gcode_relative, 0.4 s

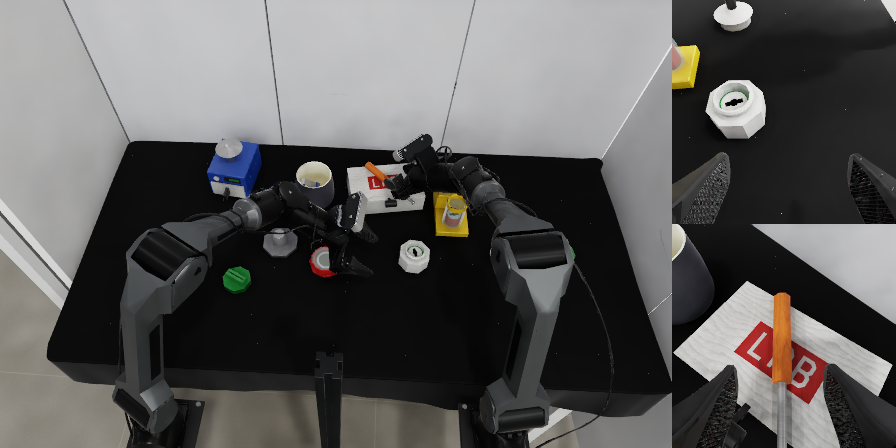R 502 -140 102, 57 52 -64, 68 -74 1, 53. L 299 -71 99, -9 -76 -64, -99 13 -1, 76. Camera -243 -19 961, 58 1 -81, 2 -100 0

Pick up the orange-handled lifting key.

T1 G91 G1 X20.8 Y21.0 Z-20.8 A0.7 B0.0 C0.0 S29.9
